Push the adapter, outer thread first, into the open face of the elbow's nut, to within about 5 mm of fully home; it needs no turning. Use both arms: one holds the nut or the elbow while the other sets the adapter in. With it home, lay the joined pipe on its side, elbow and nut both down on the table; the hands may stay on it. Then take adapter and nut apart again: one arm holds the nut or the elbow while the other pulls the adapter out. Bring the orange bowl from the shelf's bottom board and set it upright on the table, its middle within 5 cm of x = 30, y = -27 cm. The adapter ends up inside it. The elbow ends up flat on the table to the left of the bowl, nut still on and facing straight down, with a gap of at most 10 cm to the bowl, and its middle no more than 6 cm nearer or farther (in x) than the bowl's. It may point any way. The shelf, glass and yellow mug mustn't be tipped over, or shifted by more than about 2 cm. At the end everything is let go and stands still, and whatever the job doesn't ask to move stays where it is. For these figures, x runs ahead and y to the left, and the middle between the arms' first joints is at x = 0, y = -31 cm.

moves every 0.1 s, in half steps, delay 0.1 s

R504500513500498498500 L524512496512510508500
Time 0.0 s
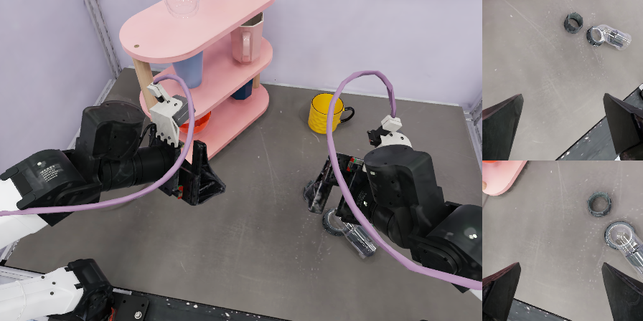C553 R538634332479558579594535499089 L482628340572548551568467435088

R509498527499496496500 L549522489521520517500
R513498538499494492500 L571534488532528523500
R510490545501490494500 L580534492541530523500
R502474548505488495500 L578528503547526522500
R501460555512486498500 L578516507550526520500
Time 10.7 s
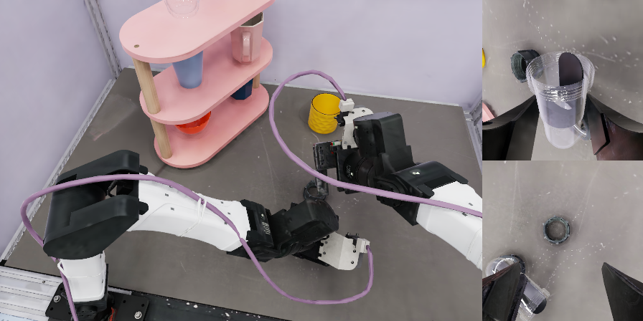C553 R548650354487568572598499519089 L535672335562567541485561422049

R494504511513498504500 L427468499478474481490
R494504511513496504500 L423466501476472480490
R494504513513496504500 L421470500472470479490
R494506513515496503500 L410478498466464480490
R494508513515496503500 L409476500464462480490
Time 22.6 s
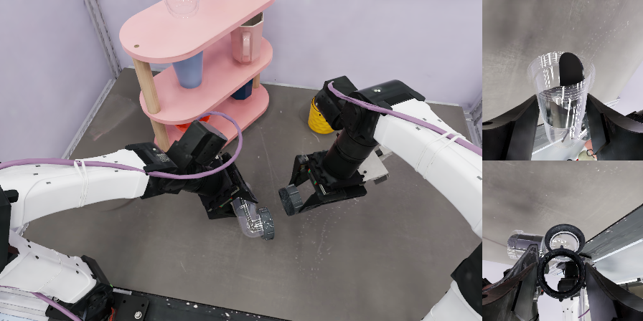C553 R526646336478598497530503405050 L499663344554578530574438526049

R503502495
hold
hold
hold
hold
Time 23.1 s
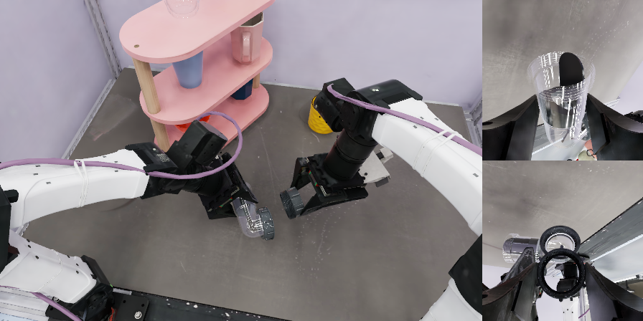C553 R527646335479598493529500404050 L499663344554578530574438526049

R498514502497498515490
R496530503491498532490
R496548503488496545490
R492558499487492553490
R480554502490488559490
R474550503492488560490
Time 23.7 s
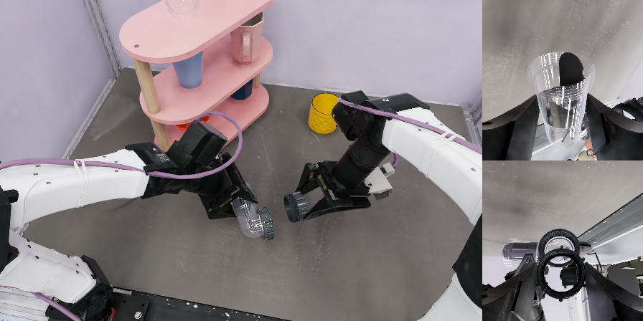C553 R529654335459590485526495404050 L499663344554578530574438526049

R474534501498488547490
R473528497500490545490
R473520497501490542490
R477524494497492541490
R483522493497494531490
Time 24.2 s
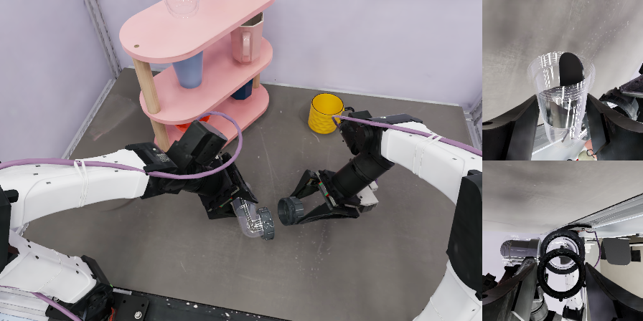C553 R526660336440577480529498404050 L499663344554578530574438526049

R482518491499494527490
R482512489500494524490
R482514489499496527490
R483520487494496525490
R483520487494496525490
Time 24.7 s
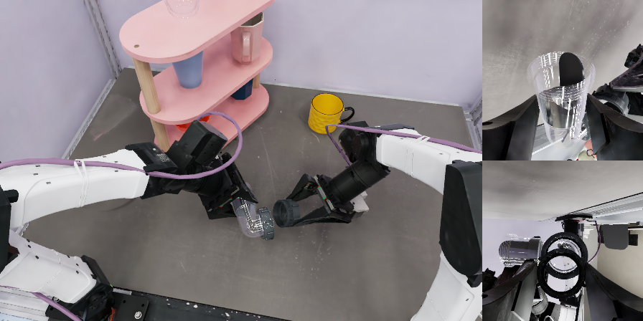C553 R524663335431569477530499405050 L499663344554578530574438526049

R486514490498498523490
R490508490499498518490
R494502489500498514490
R494500491500498510490
R496502489499498508490
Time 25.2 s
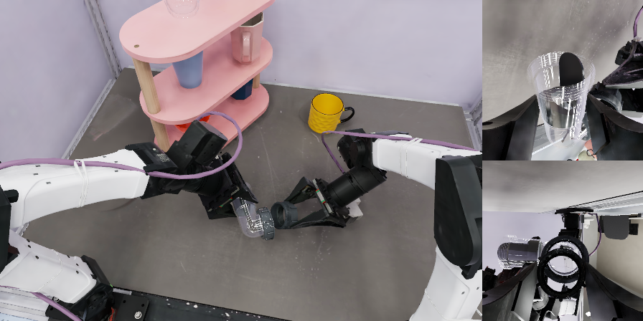C553 R523664335427564476530499405050 L499663344554578530574438526049

R496504489499498508490
R496504489499498506490
R497502492
hold
hold
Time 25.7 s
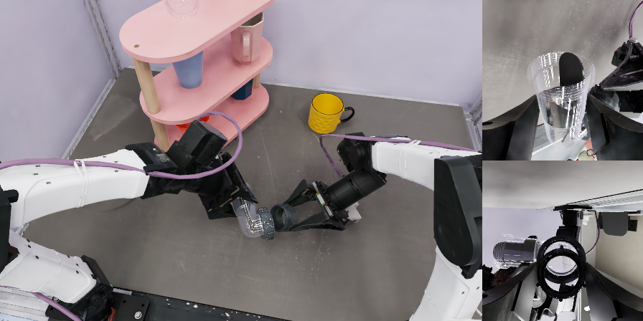C553 R522664334425562476531500405050 L499663344554578530574438526049

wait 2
R493504497
R487508498
R483508497
R479506496
R479506496
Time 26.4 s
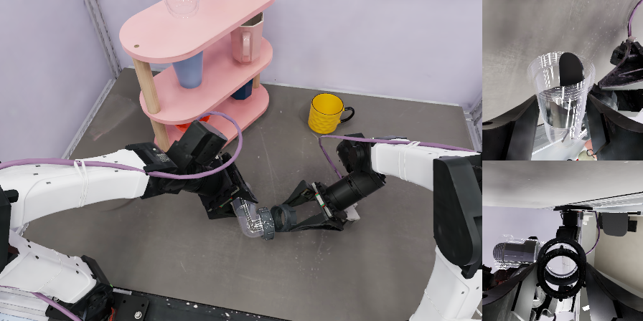C553 R521665334425562476531501405050 L499663344554578530574438526049

R479504496
R484506499
R486510498
R486510498
R486510498
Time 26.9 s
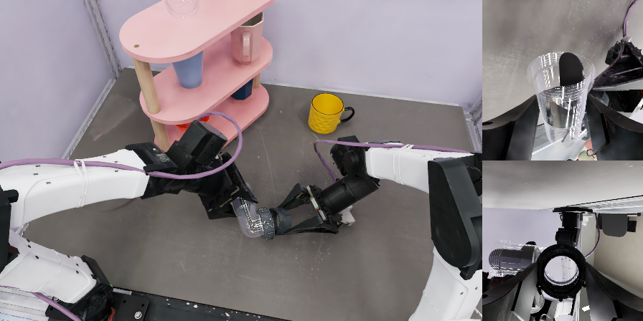C553 R519667333425562476532501405050 L499663344554578530574438526049

R484506499
R484502499
R483498497499500496490
R483496495499500494490
R485494495500500490490
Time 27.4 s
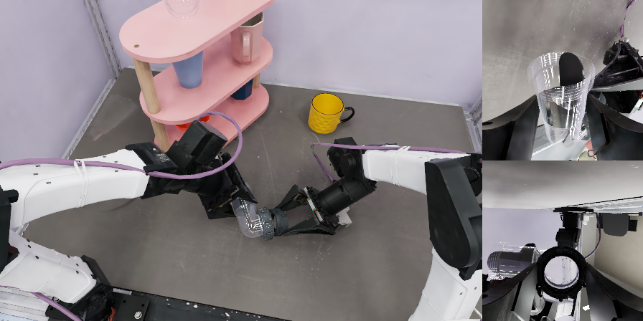C553 R518668333425561476531501405050 L499663344554579530575439526049

R483488495504500487490
R485486497507500481490 L504496501
R486482498510500476490 L507494503
R488478502515500471490 L507492505
R489476506515500469490 L509492506501500494490
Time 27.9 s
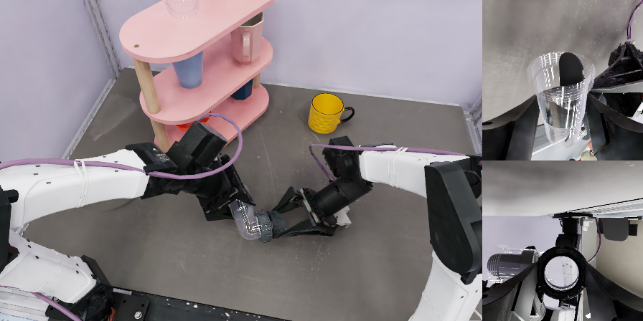C553 R516668332430567476531499405050 L498664343552580529576441526049

R489476508517500469490 L509490506503500493490
R492476510514500467490 L509490506503500493490
R494476513515502471490 L509490506503500493490
R497476517515502471490 L509488506503500493490
R503476520514502475490 L509488506503500493490
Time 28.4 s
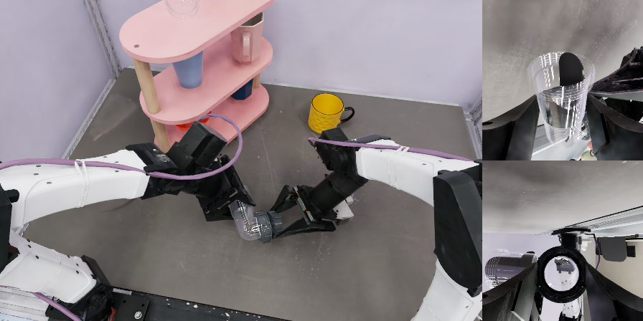C553 R516667332442578478532498405050 L498664343553580529576441526049

R508478523514502477490 L509490505
R510482523513502481490 L507492503
R510486521511502484490 L504494499
R505488517512502486490 L502496498
R501490516512502488490
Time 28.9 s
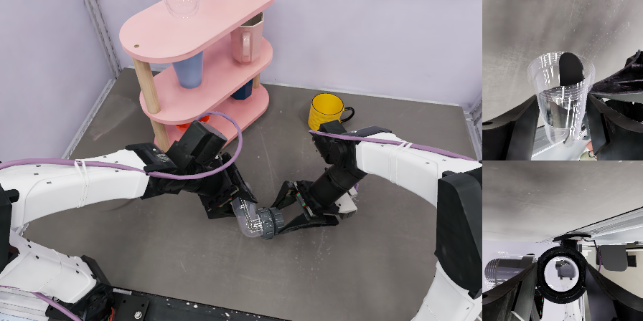C553 R517666333446582479532497405050 L499663344554578530575439525049

R496490511510502490490 L499498496
R489490508510502490490 L499500496
R489490508510502490490 L499500496
R489490504510502490490 L499500496
R488488502511502492490 L501498496
R489488504511502492490 L502498498
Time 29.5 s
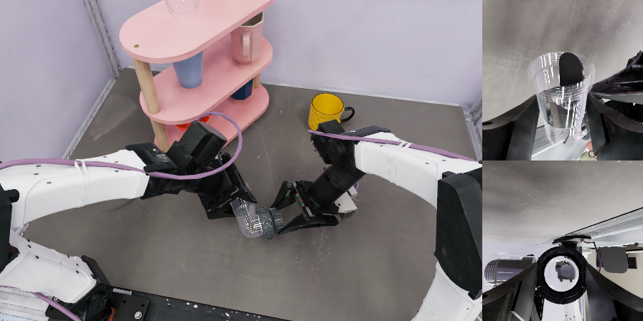C553 R517666333448583480532497405050 L499663344554579530575439525049

R489488504511502494490 L502496498
R489488504509500494490
R490488504510500496490 L502498498
R490488504510500496490 L502498498
R490488504510500496490 L502496498
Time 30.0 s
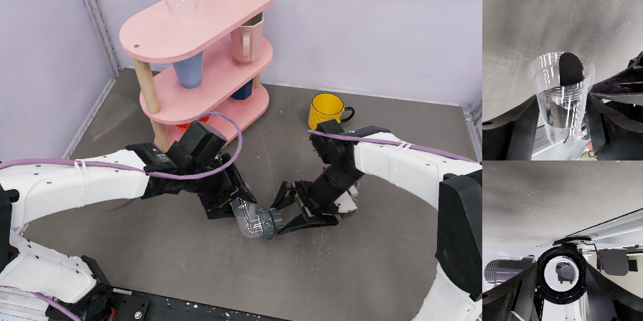C553 R517666333449584480532497405050 L499663344554579530575439525049

R491488506510500496490
R491490506506502499490
R491490506
R491492508
R491492508505500503490
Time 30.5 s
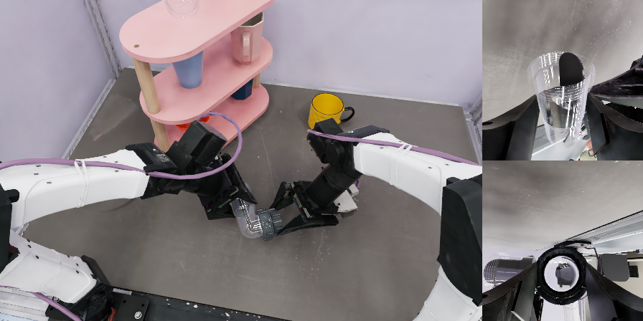C553 R517665333452586482531498405050 L499663344554579529575439525049

R491492508505500503490
R491518508 L502526502
R493546507 L502554502500500498490
R493568507504500501490 L502576502499500496490
R494574509 L502582502
R490562514502500500490 L501568506
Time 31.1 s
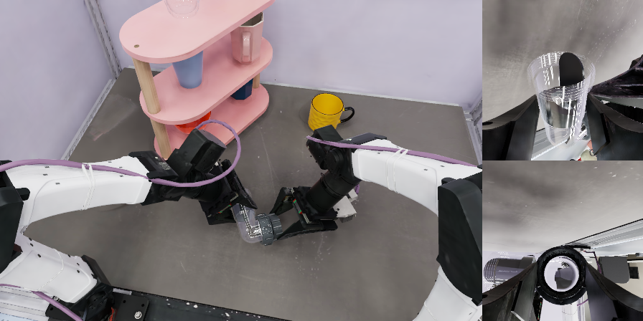C553 R517671332453586482531497405050 L499669343556578528574438525049

R489548516 L499552508502498500490
R489540518 L499544508
R490536514 L499540508
R492534510 L499538506
R492530510 L499534504
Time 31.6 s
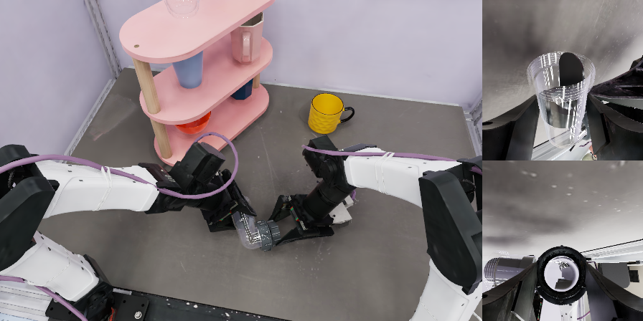C553 R517678332454587482531497405050 L499677343557577528573437526049

R492528510 L499532504
R492524510 L499526504
R490524510 L499526504
R490524510 L499528504
R492522510 L499524504
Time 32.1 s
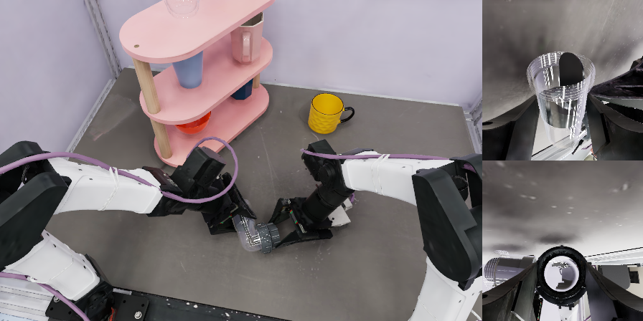C553 R517682332454587482531497405050 L499680343557577528573437526049

R492524510 L499526504
R491522508 L497526505
R491522508 L497524505
R491520508 L497524505
R491520508 L497524505
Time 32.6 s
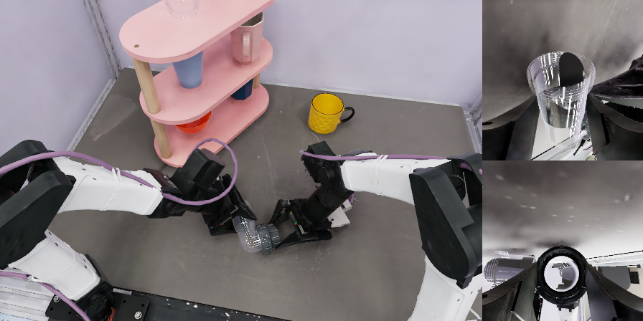C553 R517683332455587483531497405050 L499681343557577528573436526049

R491520508 L497524505
R491520508 L497524505
R491520508 L497524505
R491520508 L497524505
R491520508 L497524505
R509514515 L497524505
R526508520 L497524505
R541504525 L497524505
R554500527 L494524501
R561498526 L487524496499500508490
R565496525 L480526489496500511490
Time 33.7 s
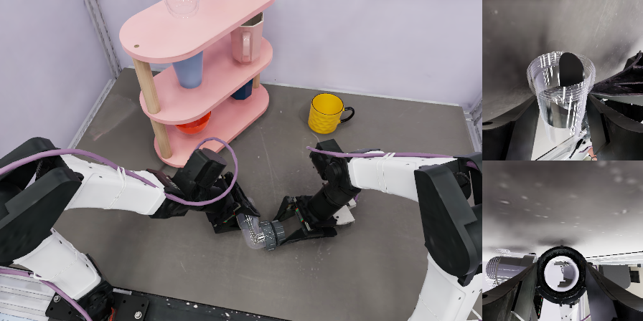C553 R521682335452586484531500405050 L502681345560574530569433525049

R564490515506488491490 L475500486496504521490
R559484502516476485490 L473470486497506527490
R546488494513476483490 L478464492498506525490
R550478493521474480490 L477448496503508530490
R554468497528470477490 L472448501506510535490
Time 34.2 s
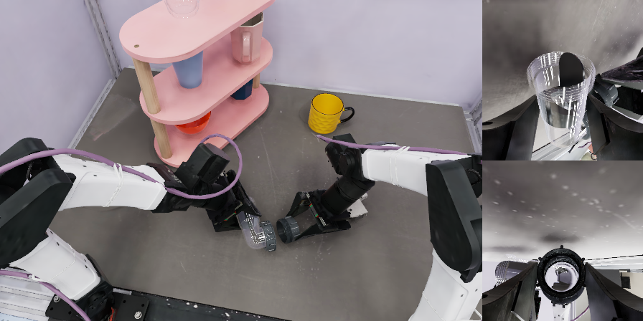C553 R529681336456589486538504408050 L502676344558577527573436525049

R560462497536466473490 L464460500506514546490
R564462497538464471490 L458468501507516552490
R566466494535462469490 L447490501507520562490
R567474488533462468490 L439512499504522568490
R569476486533460468490 L433528500503524575490
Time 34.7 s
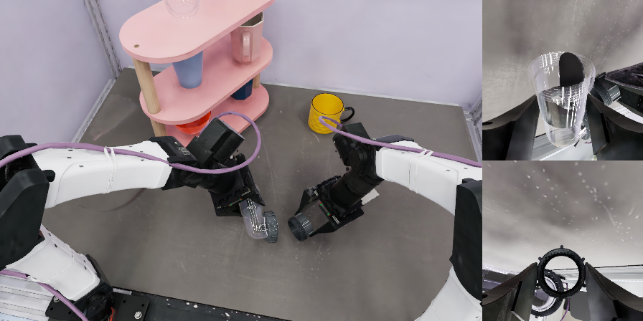C553 R535674337466594498554518418050 L503667346548584526583447516049

R568478484533460466490 L424534497503524577490
R568478482533460466490 L425526499505524576490
R568482482532460464490 L425516501507526576490
R568482482532460464490 L426512505507526576490
R568482484532460464490 L422508506507526576490
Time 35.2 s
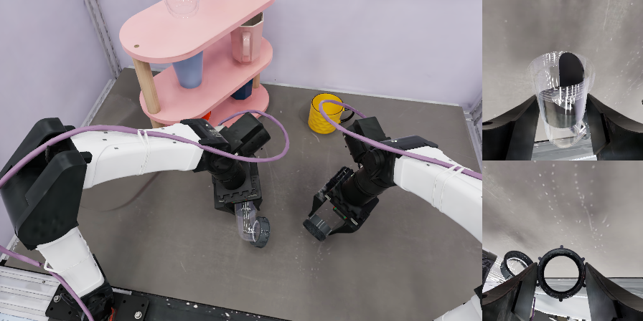C553 R543667335479597515574526438050 L500672347520595523598479502049

R569480488534462464490 L418506506506526578490
R570480492534462464490 L416504507506528578490
R568478496536462463490 L416500507506528578490
R567478500538462463490 L414496507506528580490
R566476505538462463490 L414490507508528580490
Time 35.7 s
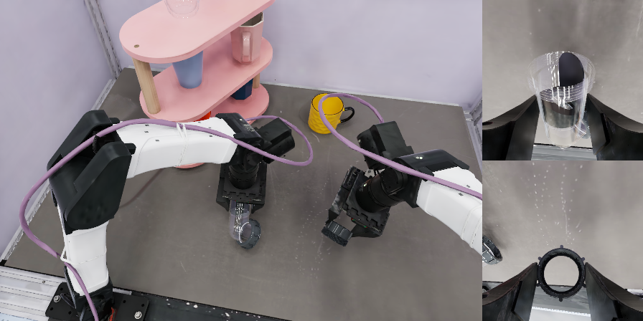C553 R551662331487594531589525461050 L496675349493597524599510488049

R566476507540462464490 L414486509508530580490
R565474511540464464490 L412482509508530582490
R565474511540464464490 L411478514506530582490
R568472514540466462490 L410476518507530584490
R570470516542466462490 L404472521507530584490
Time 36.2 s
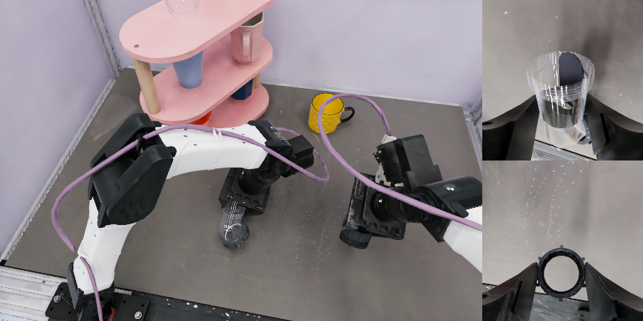C553 R556657328489588547597519486050 L493678350471591530590536478049

R568470516540468462490 L389464536508530582490
R566470515540468464490 L377454550508528578490
R552476519531476470490 L390450546505522564490
R538486520521486478490 L385448551505520560490
R524494522511492484490 L381450549502518559490
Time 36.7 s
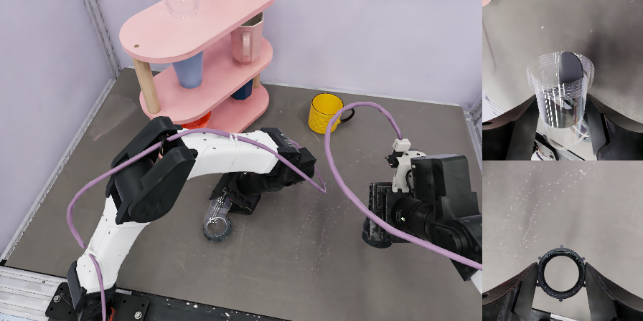C553 R565652327492577563600506507050 L484678356453580538576558471049

R520498521508498488490 L382450547502518557490
R520500519506500491490 L405450539502516548490
R518500519505502493490 L425456534503516542490
R517500517505502493490 L438464527505516538490
R510498512 L443476520502514536490
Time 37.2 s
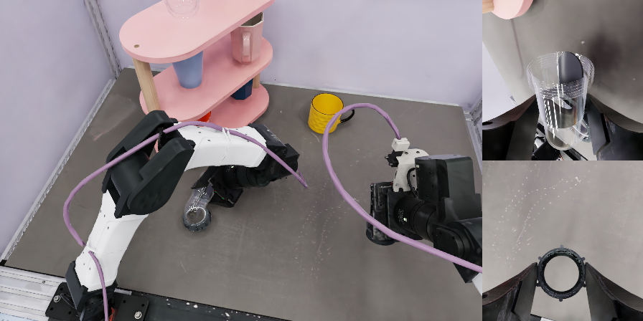C553 R566652329492576564599501510050 L474678361444572540565569468049

R505498507 L446480518502512536490
R504498501 L452480515502512534490
L453478512500510535490
R504500499 L453482508498510535490
R504502497 L455484508498510535490
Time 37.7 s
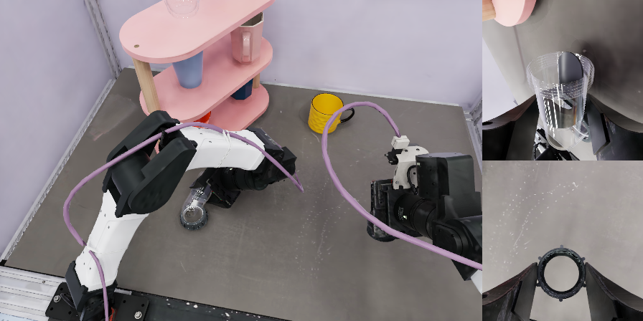C553 R567652330493575566599500511050 L472680363443570543562571468049

L457488508500510535490
L456492506500508533490
L460490505499508531490
L462490503499506529490
L464488502499506527490
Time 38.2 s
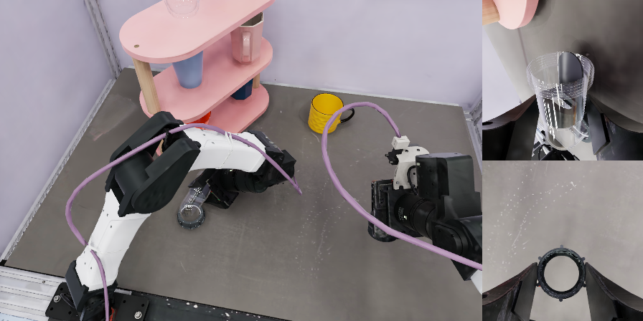C553 R567652330494575566599499510050 L471681364441567544559574467049

L464488500499506527490
L464488500498504525490
L465488500496504525490
L467488500496504523490
L473488499497504519490
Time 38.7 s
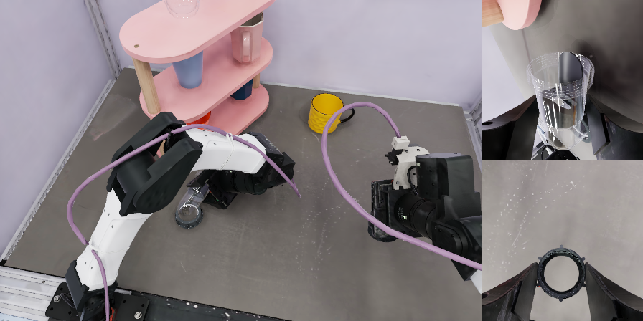C553 R567652330494575566599499510050 L469681364438564545555576467049

L479488498498502513490
L486488498497500509490
L492488499
L494488501
L498488502
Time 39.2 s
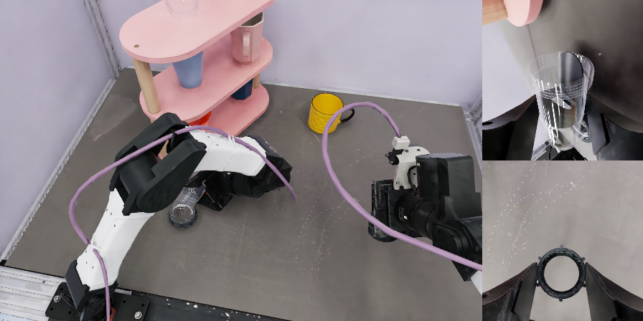C553 R567652330494575566600499510050 L466681363434561545550579465049

L503490504
L505492503
L507494505
L507494505
L507494505
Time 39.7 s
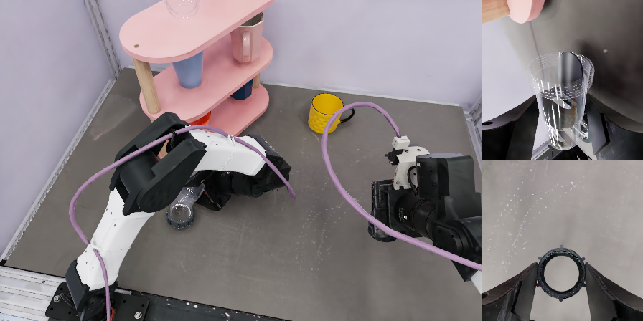C553 R567652330494575566600499510050 L466680363434561544549580464049

L505496503
hold
hold
hold
L500496500500500500514
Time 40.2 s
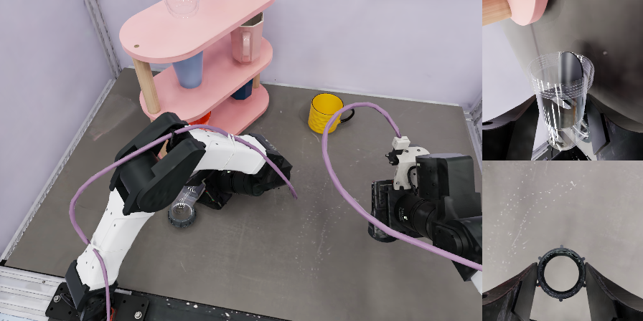C553 R567652330494575566600499510050 L466680364434561545549579465049

L500492500500500500511
L506486497500500500529
L513482494500500500519
L530474485500500498518
L541468477500498498505
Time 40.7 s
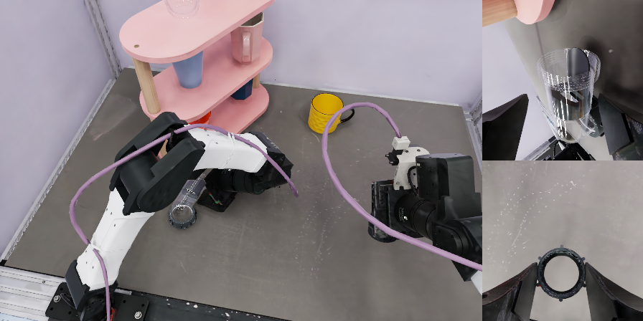C553 R567652330494575566600499510050 L467677364434560545549580465077

L547456478500504500500
L545450480498508502500
L542460507497516505500
L540472533497522507500
L537492562499528508500
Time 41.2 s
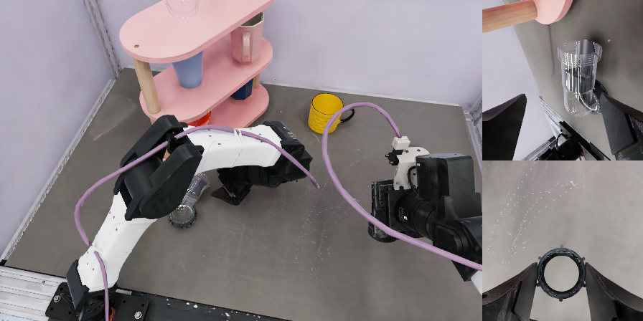C553 R567652330494575566600499510050 L477666365439560551550580466081

L534508579498532511500
L530518580499530508500
L520520592503530508492
L511518596505528507492
L506518590507526507494
